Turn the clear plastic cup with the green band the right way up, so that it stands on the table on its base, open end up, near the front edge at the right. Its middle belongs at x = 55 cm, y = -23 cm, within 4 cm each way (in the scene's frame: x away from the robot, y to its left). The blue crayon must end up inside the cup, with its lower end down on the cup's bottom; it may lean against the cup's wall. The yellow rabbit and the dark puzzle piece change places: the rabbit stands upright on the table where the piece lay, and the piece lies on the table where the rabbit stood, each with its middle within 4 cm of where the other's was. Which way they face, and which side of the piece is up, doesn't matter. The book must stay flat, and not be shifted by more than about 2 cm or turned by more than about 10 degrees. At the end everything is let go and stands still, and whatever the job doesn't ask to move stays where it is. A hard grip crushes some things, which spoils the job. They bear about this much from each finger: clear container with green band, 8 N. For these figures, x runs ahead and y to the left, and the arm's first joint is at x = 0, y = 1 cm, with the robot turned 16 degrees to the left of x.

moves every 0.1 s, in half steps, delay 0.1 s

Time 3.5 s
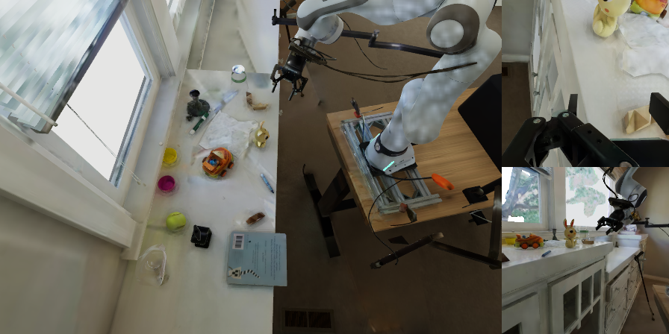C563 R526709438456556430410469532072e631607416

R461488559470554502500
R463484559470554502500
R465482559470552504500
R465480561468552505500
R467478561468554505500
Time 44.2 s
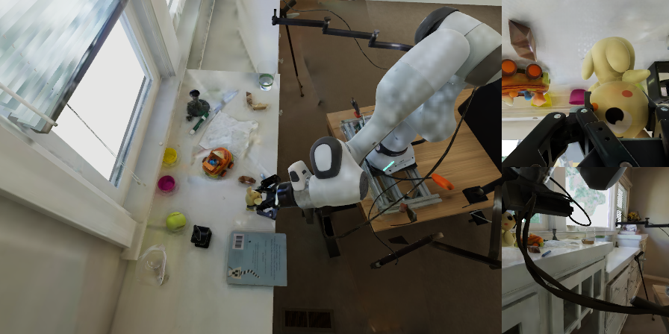C563 R498704324421561509489500401046e623609389

R511516439500470502490
R510514451500476500490
R507522465498484500490
R504526476498488500490
R505530482498490500490
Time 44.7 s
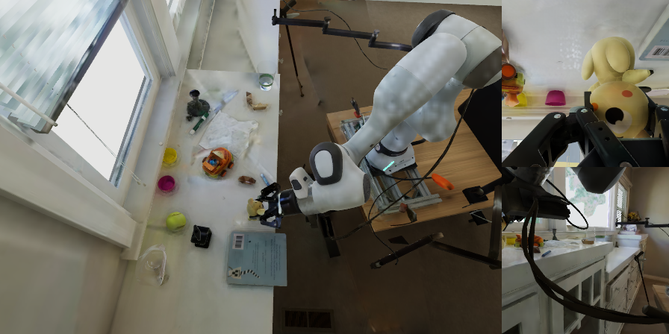C563 R499706318420560502499502400046e622610387

R505530484496492498490
R505528486496494498490
R503520486496494500490
R503520486496492500490
R503520488496492500490
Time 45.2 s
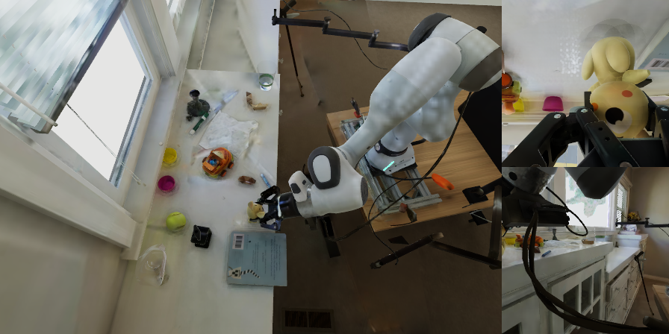C563 R499710317420560502499502400046e620611386

R505520490496494500490
R505516490496494500490
R505512490496494498490
R505508490496494500490
R505506490496494500490
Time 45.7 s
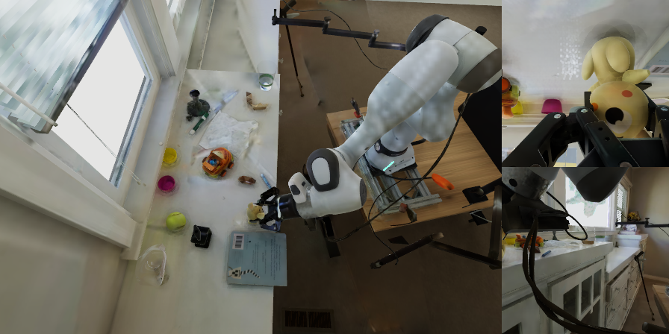C563 R499711317420560502499502400046e619612385

R505506490496494500490
R505506492496494498490
R506506494498494498490
R504504498
hold
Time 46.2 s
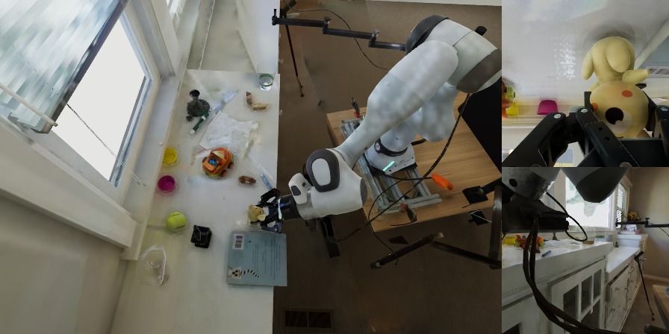C563 R499712315420560499502500400046e619612385

R500502504
R498502506
R500500504
R500500504
hold
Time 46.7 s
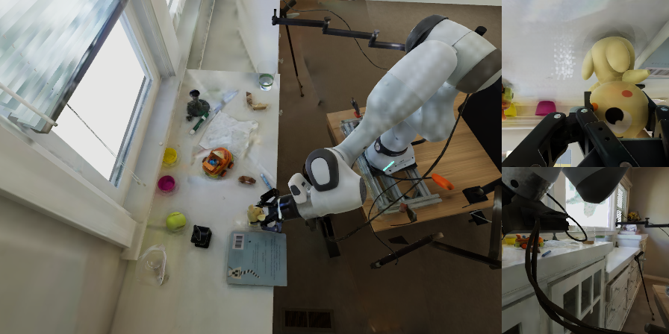C563 R499712315420560498502500400046e618612385

hold
R502500502500500500537
R502500502500500500537
R502500502500500500537
R502500502500500500528
R530490502500500500519
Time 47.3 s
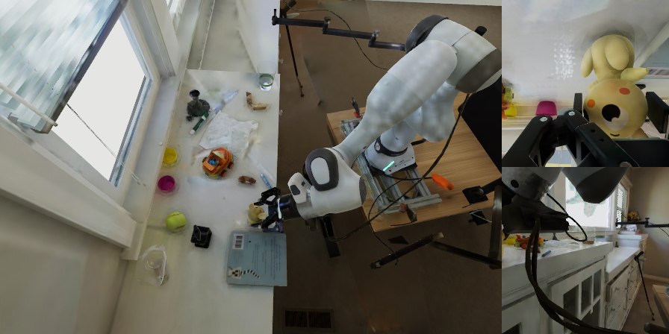C563 R499712315420560498502500400073e619611386

R556480502500500500510
R583468504
R601458506
R600456524499506490500
R592458545498512478500
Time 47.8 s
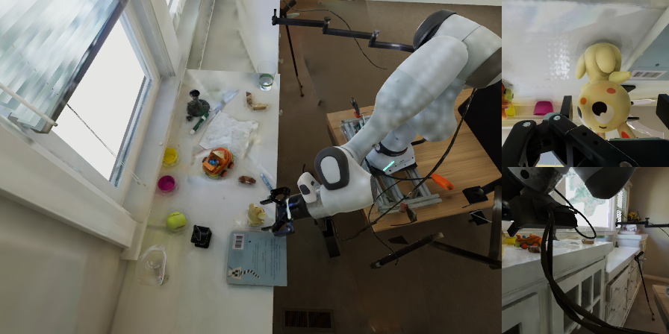C563 R509709314421562496504498400083e625609389

R571466567499514466474
R554474578501514456474
R533484584498512450477
R519492585498512446487
R503500584498510446500
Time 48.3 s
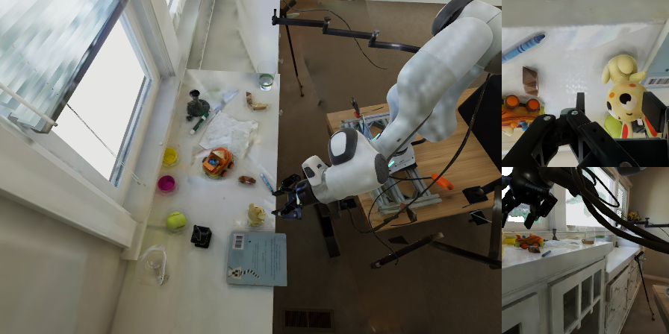C563 R516704326439580501493495400056e635606395

R492508581498510444500
R479512570498510446500
R467514561498508446500
R452520550498508446500
R441526541498506446500
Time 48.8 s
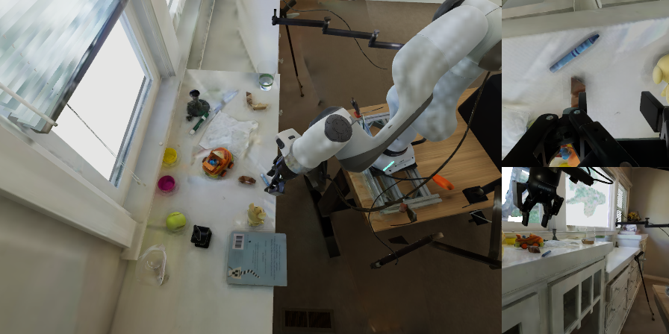C563 R511704344466594501482495402056e632607397

R436528531498504452500
R437528521499502460500
R447526512497502466500
R468520497498500474500
R475514494498500476500
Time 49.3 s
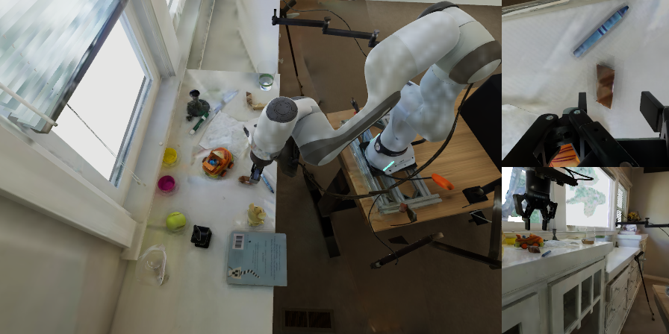C563 R499708352485599502477498403056e619610392

R483510491498498478500
R485506493496498478500
R487506493496498480500
R489506493496498480500
R491508493497498482500
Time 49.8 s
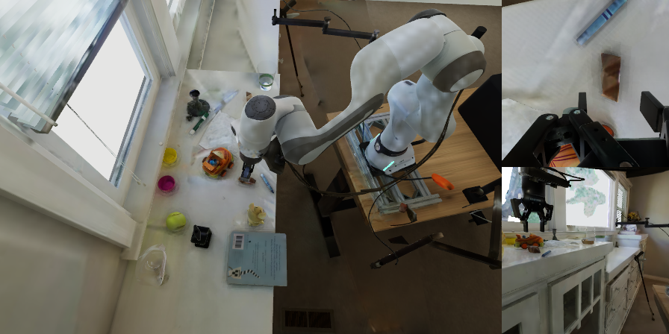C563 R495709354492600502476500403056e612613389

R493508491495498482500
R493508491495498482500
R499506488495498484500
R503504484497496486500
R509502481497496488500
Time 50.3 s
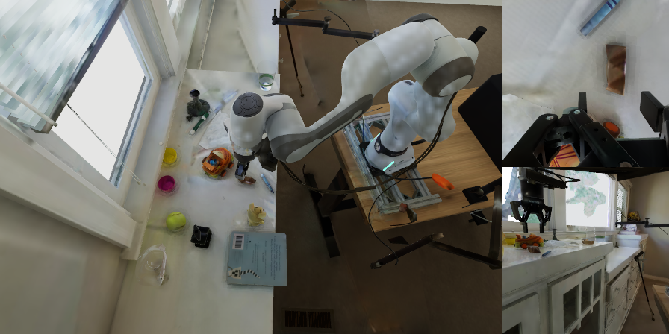C563 R492710356495600501474500403056e608616388

R512502479497496488500
R512500479495496490500
R514500479495496490500
R511500483497496492500
R507502487500498494500
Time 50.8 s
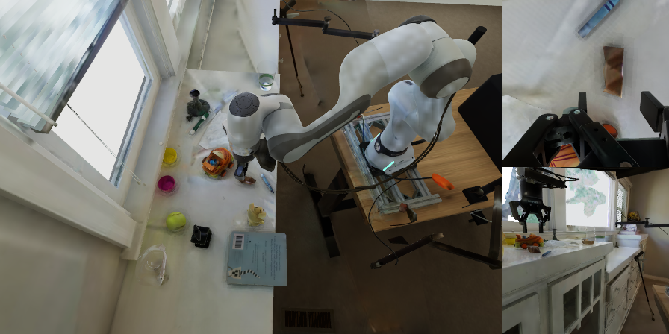C563 R493710355499600500476500403056e607616388

R503502492
R502502496
hold
hold
hold
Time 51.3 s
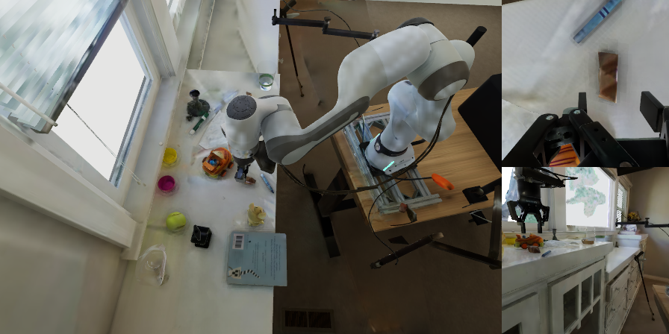C563 R493710353500600500476500403056e606617387

hold
hold
hold
R504526494500496500486
R505554488500492500486
R505582490498492500489
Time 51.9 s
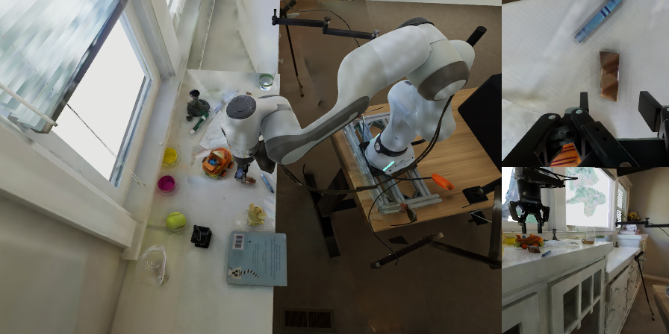C563 R494712353501600500477501403044e606617386

R503594492498494502500
R500580496
R498562500
R498546500
R498530498
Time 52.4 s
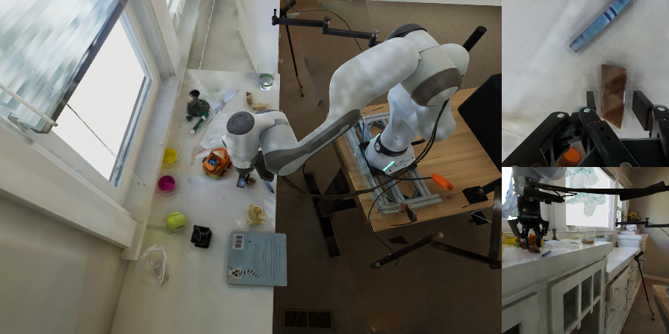C563 R494725352502600501479501402042e603620384

R500518500
R500512500
R500508500
R500506498498500504460
R500506498498500504460
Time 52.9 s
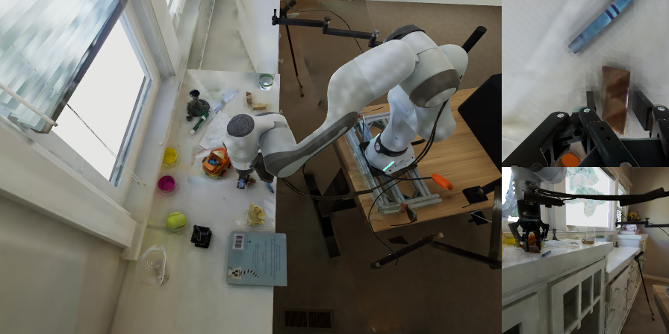C563 R494726352502600500479501402039e602620384

R502506500498500504462
R504504500498500502472
R506474504500500500479
R506444504500500500479
R506446502500500500479
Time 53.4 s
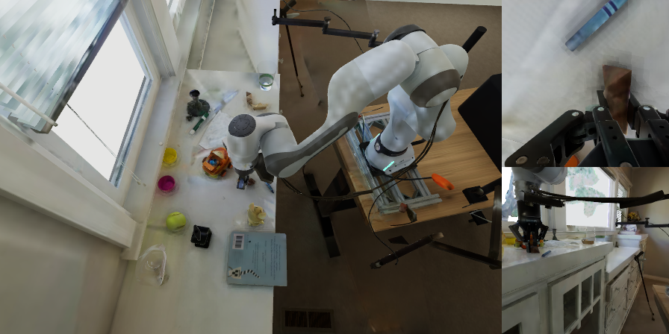C563 R493726352500600500479500402022e603620384

R508452501
R510468503
R508482503
R508490505
R508492503
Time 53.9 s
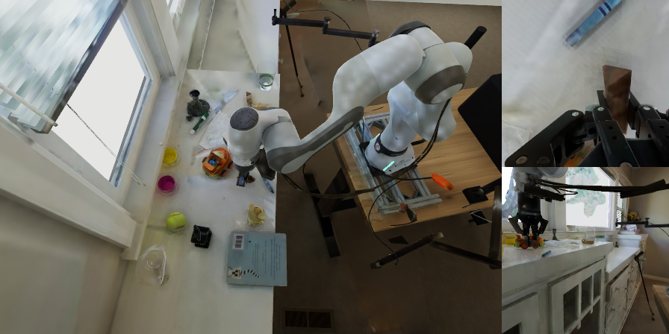C563 R493721352499600499479499402022e605618385

R506490504
R502490502
R498490502
R496494502
R496498502
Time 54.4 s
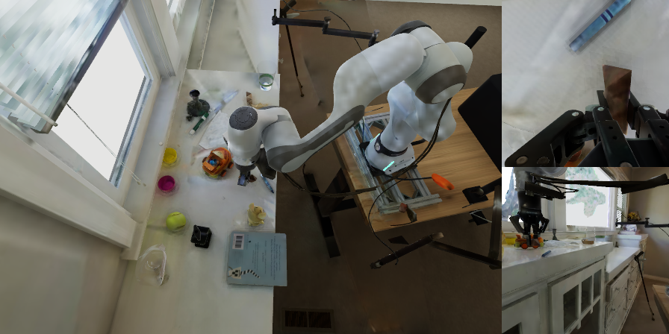C563 R494719352501600499479499402022e605618385

hold
R498504502
R498504502
R498504502
R498504500
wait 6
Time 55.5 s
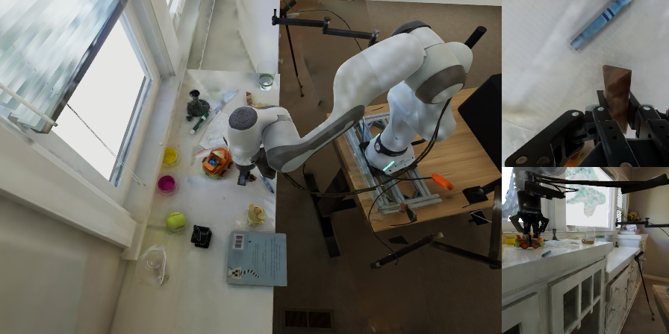C563 R494720352501600500480500402022e605618385

hold
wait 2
R508498527500514500490
R518498555500528500490
R530498580500540500490
R543498593498546500490
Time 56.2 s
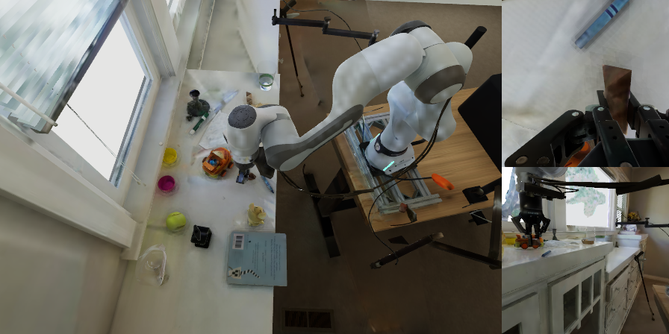C563 R494720357501600501470501405022e606617386

R552494596498548502490
R556492594496548504490
R557492592496548504490
R559494590496548504490
R559494590496548504490
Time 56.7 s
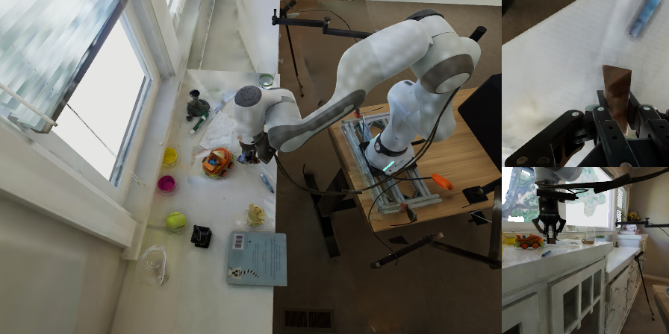C563 R500720375502600502443502418022e611614392

R557496588496548504490
R547496562496536504490
R542502555496532504490
R538506545496528504490
R536508543496528504490
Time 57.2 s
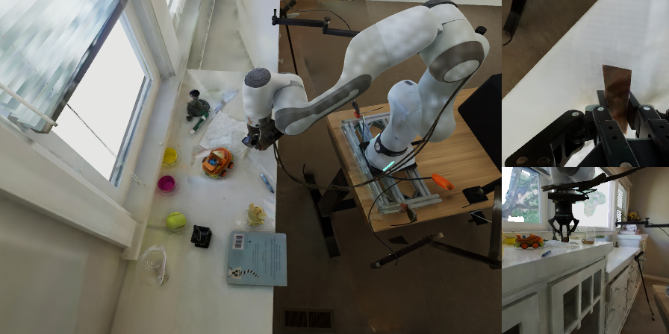C563 R506720388502600501425502434022e617611396

R531508534496520504490
R524514520496512504490
R519518509496506504490
R516522503496504504490
R514524501
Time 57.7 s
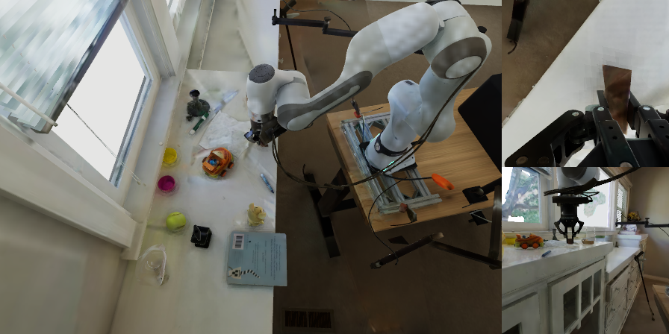C563 R508722393502600501420502440022e618610398

R512522501
R510522501
R508524499
R506524500
R506518500
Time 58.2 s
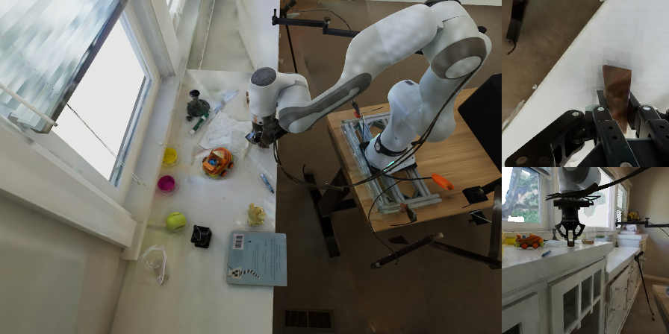C563 R509725393501600501420502441022e618610398

R506514500
R506510498
R506508498
R506506498496502504523
R506506498496502504523
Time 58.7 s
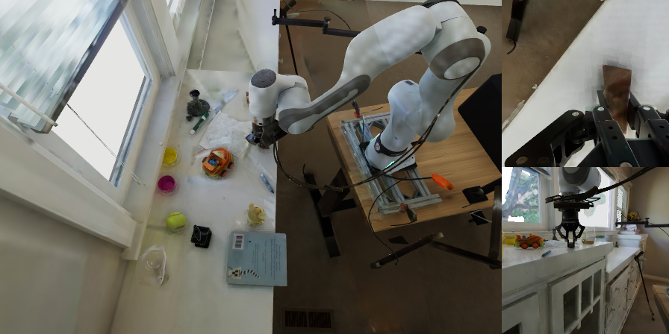C563 R509726393501600502420502441022e617610398

R506504498496502502523
R508500497496500500515
R508498497496500500505
R506498496
R504498496
